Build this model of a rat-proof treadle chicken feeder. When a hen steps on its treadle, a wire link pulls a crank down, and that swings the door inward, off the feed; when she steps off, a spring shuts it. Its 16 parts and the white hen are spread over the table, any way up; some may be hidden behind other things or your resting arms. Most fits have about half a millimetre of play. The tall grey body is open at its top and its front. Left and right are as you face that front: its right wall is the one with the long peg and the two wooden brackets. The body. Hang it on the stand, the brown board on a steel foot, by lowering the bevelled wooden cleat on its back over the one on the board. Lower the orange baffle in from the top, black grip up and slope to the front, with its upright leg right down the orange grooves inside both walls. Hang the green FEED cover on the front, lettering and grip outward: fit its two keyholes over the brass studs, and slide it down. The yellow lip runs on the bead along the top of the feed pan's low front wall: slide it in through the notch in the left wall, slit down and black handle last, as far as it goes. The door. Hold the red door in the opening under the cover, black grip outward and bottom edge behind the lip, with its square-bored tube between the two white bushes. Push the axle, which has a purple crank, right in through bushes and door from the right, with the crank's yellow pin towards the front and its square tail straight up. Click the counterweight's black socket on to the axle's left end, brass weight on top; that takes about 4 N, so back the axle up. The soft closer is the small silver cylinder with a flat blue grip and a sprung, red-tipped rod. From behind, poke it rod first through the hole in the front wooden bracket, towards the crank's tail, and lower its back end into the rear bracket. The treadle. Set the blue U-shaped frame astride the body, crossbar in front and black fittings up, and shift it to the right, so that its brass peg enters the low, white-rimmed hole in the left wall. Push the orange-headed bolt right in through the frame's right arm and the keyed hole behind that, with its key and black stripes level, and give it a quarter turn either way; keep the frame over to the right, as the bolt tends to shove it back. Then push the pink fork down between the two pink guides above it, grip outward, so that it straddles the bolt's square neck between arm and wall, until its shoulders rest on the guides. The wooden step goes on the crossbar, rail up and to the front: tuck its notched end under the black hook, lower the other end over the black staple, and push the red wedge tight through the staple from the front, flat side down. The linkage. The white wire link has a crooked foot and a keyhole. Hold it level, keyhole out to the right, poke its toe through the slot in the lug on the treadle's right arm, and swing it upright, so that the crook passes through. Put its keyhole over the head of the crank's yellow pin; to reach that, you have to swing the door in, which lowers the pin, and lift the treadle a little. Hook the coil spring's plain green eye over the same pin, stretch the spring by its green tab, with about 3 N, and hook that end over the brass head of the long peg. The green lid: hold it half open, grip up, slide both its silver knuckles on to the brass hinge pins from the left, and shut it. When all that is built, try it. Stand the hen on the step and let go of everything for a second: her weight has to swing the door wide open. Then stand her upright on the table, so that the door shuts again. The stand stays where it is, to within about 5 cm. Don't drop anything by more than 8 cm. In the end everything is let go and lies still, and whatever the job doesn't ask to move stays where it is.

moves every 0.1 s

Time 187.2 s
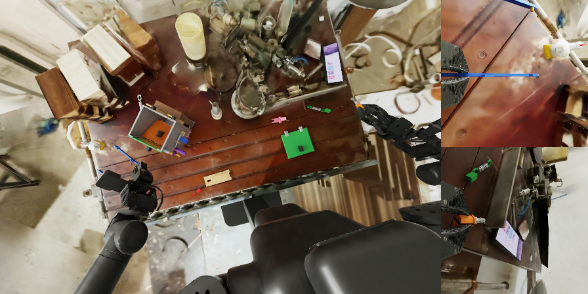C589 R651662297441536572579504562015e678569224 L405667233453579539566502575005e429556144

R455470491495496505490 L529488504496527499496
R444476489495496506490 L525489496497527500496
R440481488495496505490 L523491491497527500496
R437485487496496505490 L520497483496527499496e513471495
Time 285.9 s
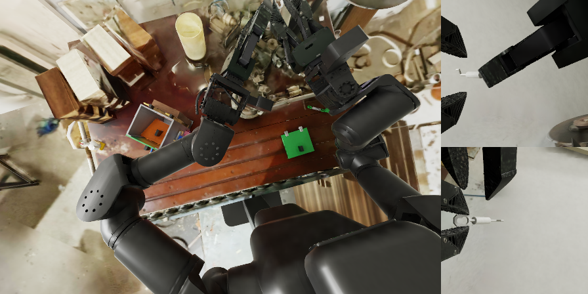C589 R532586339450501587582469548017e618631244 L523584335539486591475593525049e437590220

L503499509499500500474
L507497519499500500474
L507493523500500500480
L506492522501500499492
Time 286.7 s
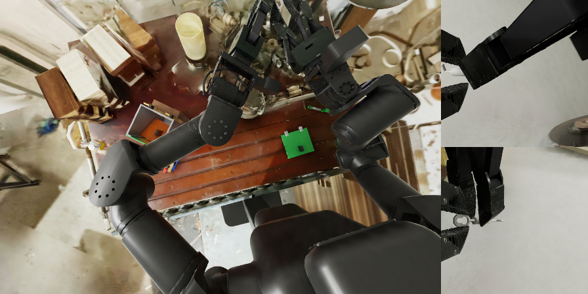C589 R532586339450501587582469548017e618631244 L528583347539487591475594524024e443590227

L500496505
L499496502
L499496501
L500496501
L500496501
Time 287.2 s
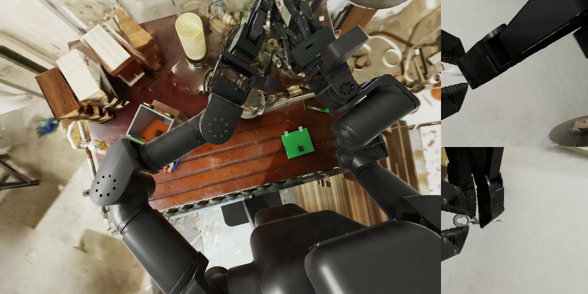C589 R532586339450501587582469548017e618631244 L528583348539487591475594524024e444590228

L499496501
L499496501
L499496501
L499496501500499500476
L499496501500499500476
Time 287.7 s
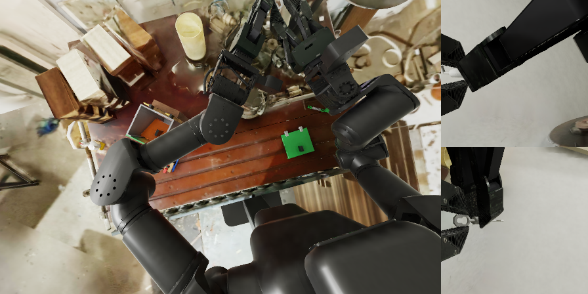C589 R532586340450501587582469548017e618631244 L528583348539487591475594524014e444590228

L499497501500500500484
L498499501500500500490
L498499501500500500490
L498499501500500500490
L498499501
L498499501
L498499501
L498499501
L498499501
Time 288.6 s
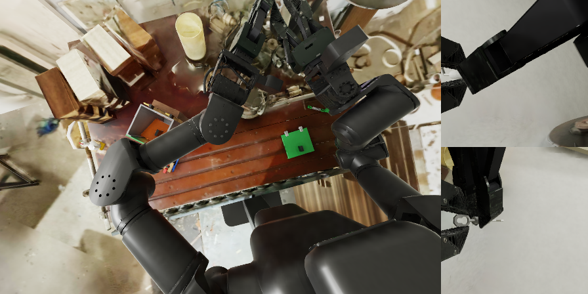C589 R532586340450501587582469547017e618631244 L528582348539487591475594524012e444589228

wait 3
R500500500500500500514
R500500500500500500511
R500500500500500500509
R500502501 L502499499
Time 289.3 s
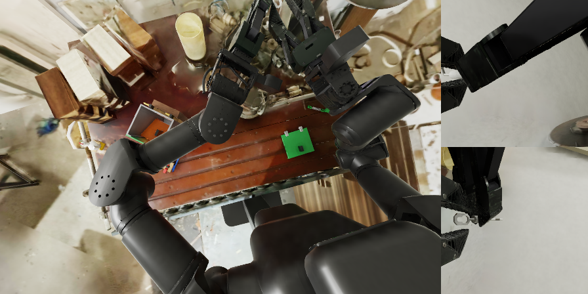C589 R532586339450501587582469548026e618631244 L527582348539487591475594524012e443589228

R500502500 L502499499
R500502500 L502499499
R500502501 L502499499
R500502501 L502499499
R500502500 L502499499
R500502500 L502500499
R501502501
R504502494
R508502488
R513503482
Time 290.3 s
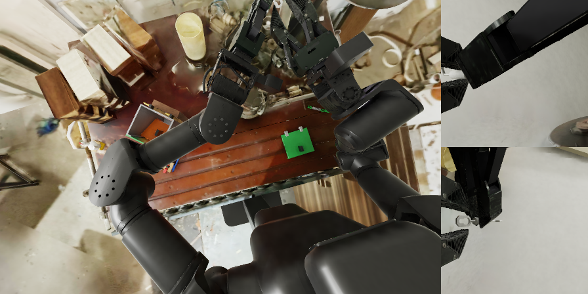C589 R534585336450500586582469548026e619632243 L528582348539487591475594524012e443589228

R515504478
R513504481
R510504485
R507504493
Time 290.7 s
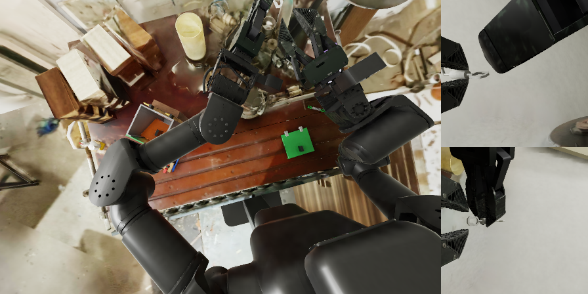C589 R538585329450500587582469548026e622633238 L528582348539487591475594524012e443589228

R503504499
R502504501
R502503501
R502503501
R501503501
R501504501
R501504501
R501504501
R501503501
R501503501
R501503500
R501503500
R501503501
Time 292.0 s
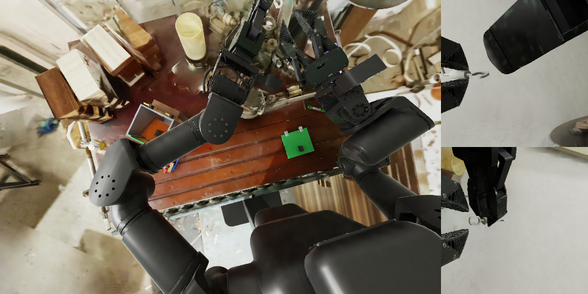C589 R538586328450501587582469548026e622633238 L528582348539487591475594524012e442589227

R501502501
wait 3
R495508491496494498500 L491507489496502498490
R489514482493488496500 L482514478491504496490
R489518474491483493500 L470521465488504493490
R488524469490479490500 L467525456487504492490
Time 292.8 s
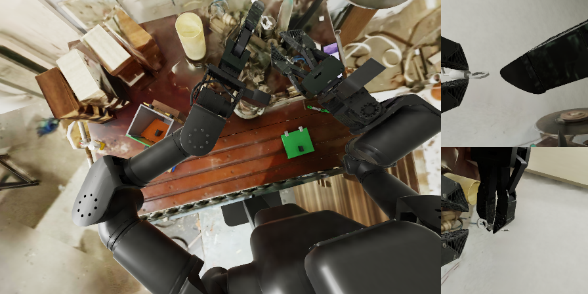C589 R533594319433515573567470568026e627631239 L520590337544497590483598512012e434589216

R492525470490479488500 L467531451488502491490
R494528470490480487500 L469531451489500491490
R495531471490481486500 L472536450490498492490
R496535470489482485500 L473535451491496493490e485501447
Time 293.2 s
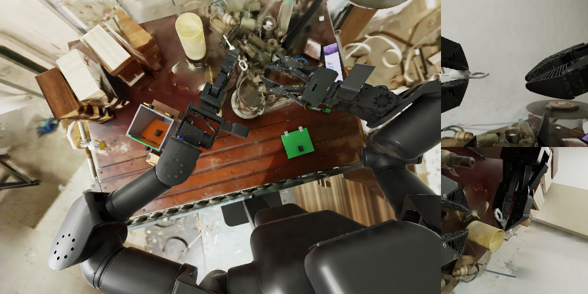C589 R529607304420540545537474589026e635623246 L509603317543504590495600498012e425588195

R495540466487483484500 L474540450491495494490e489499449
R494541464487484483500e509470526 L474540450492494494490
R493542462486485484500e502475524 L475542450493493495490
R496543465486488485500 L476543450493493496490
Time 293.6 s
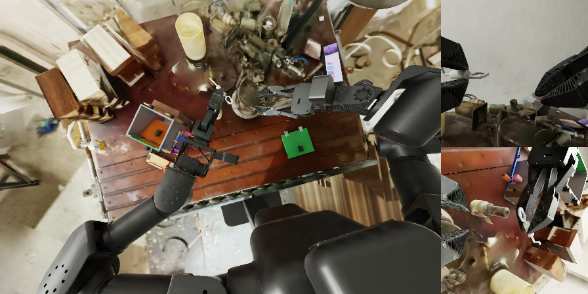C589 R527626288425564516511488599026e637614254 L499618297536509593504599489012e421585176

R493544461485489488500 L476545450493493498490
R492544459485490489500 L476545451493492499490
R494546459484492490500 L476546451493491500490
R495549457482492491500e492500504 L476546451494491500490
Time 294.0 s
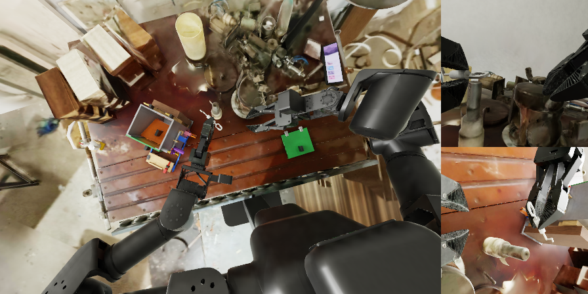C589 R523638276431572497499503600027e632614257 L489634277525515596507598483012e421581166

R504560453479493489500e501499500 L476548452494492501490
R500500500500500500500 L500500500500500500490
R500500500500500500500 L500500500500500500490
R495516484494496498500 L497495498503499500490
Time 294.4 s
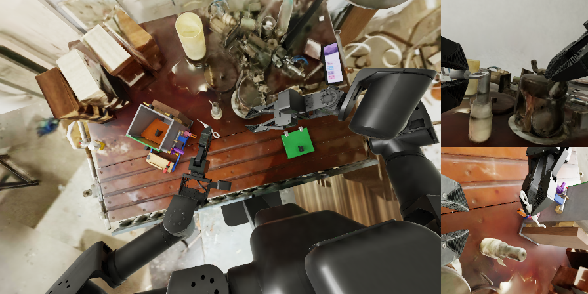C589 R521638274431572494497505600027e631614258 L487639271522516596508598482012e422580163

R496506493 L495512491
L497501499
L498501500
hold
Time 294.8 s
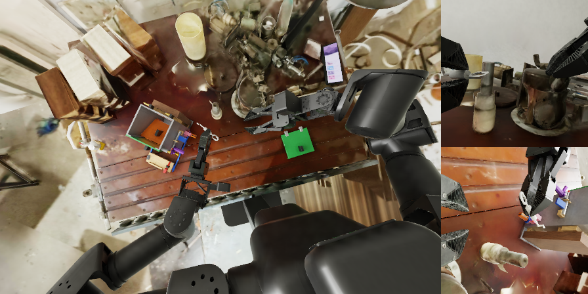C589 R521639274431572493496506600027e631614258 L486641270521517596508598481012e422580163

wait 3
L495510492500499500490
L491520484499498501490
L485534474496497502490
L481538469496495502490
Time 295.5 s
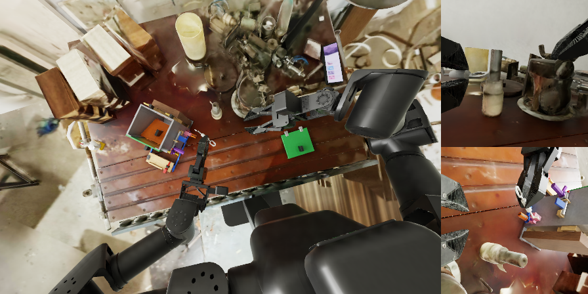C589 R521639274431572493496506600027e631614258 L482649263517519597507598479012e422580162

L475538465495493503490
L473536462493493503490
L471532461493492503490
L469530461493492504490
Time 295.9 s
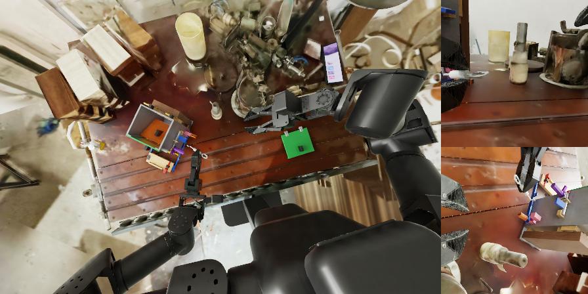C589 R521639274431572493496506600027e631614258 L471662248506527596506596472012e422580160

L476525471493493503490
L480520480494493503490
L490509492498496502490
L498503497
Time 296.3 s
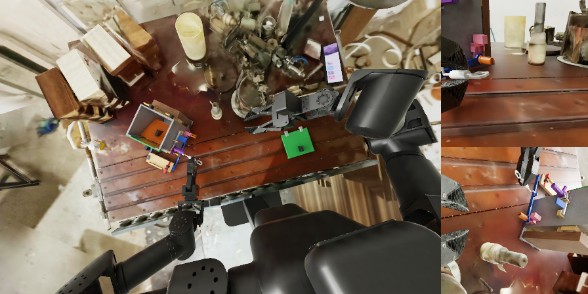C589 R521639274431572493496506600027e631614258 L465669241498534594506594467012e422580159

hold
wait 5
L498501501499500500490
L498502502498501500490
L498501503
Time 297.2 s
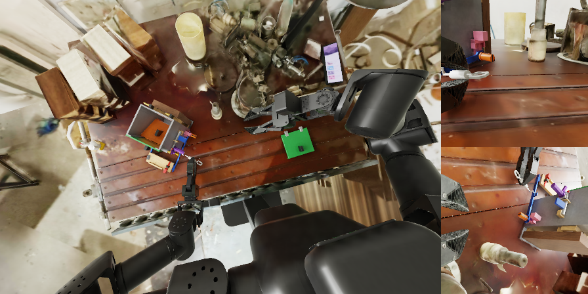C589 R521639274431572493496506600027e631614258 L465670241498536593506593465012e422580159

L499498504
L500498503
L500498503
L500498503
L500498503
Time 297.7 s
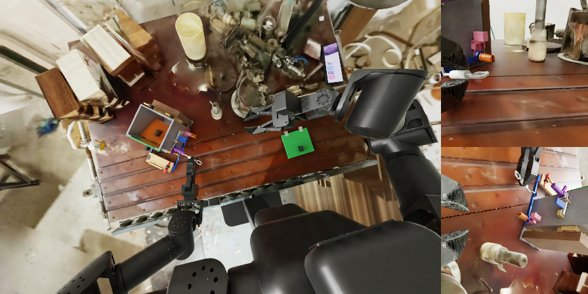C589 R521639274431572493496506600027e631614258 L464670242498535594505593465012e422580159

L500498501
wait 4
L501500501
L501499501
hold
hold
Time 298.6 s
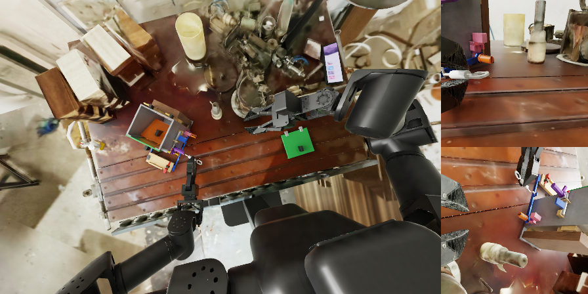C589 R521639274431572493496506600027e631614258 L465669242499535594505594465012e422579159

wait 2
L499501501
L498501501
L497501501
L497502501
L496502501
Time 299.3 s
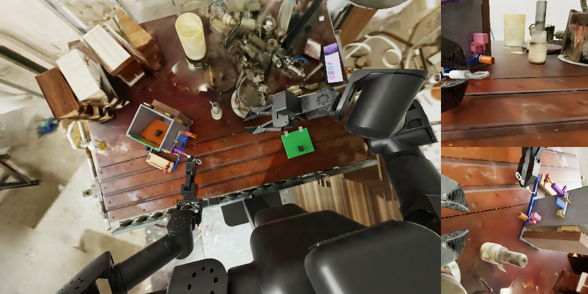C589 R521639274431572493496506600027e631614258 L464669243499535594505594465012e422579159

L496502501
L496502501
L495502501
L494502502
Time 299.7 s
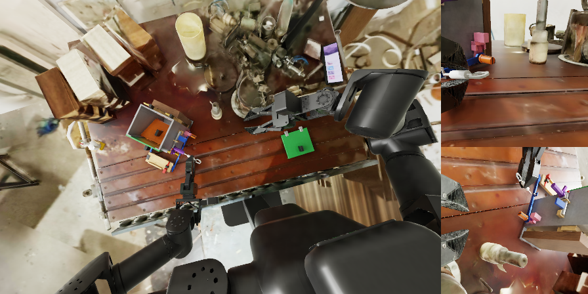C589 R521639274431572493496506600027e631614258 L463669243499535594506594465012e422579159

L494502502
L500500500500500500490
L500500500
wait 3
L499500498
L498500496500500501490
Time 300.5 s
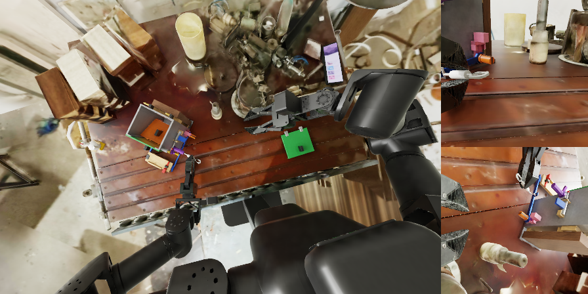C589 R521639274431572493496506600027e631614258 L463669243499535594506594465012e422579159

L497500497
L496501497
L496502499
L495502500
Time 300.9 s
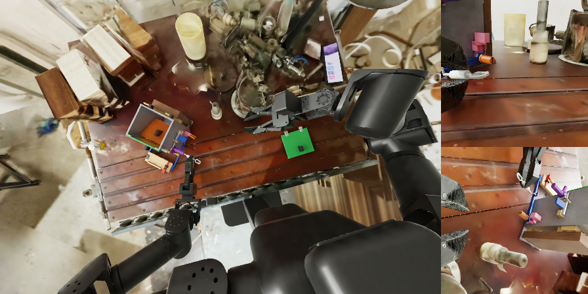C589 R521639274431572493496506600027e631614258 L463669243500535594506594465012e422578158

L494502500
L493502501
L500500500500500500490
L500500500
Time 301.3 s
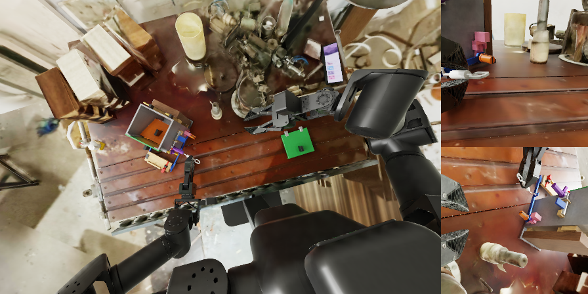C589 R521639274431572493496506600027e631614258 L462670243500535594506594465012e422578158

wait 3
L499500498
L498499497500501501490
L497500497
L496502498
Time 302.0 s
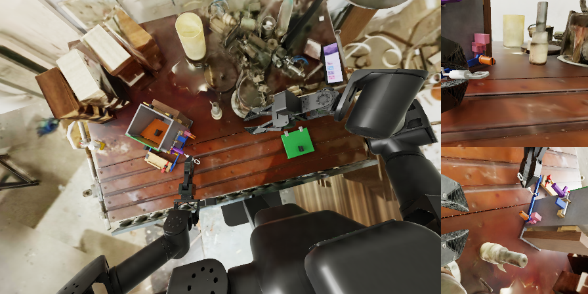C589 R521639274431572493496506600027e631614258 L462669243501534594505594466012e422577158

L495502499
L494502500
L494502501
L493502501
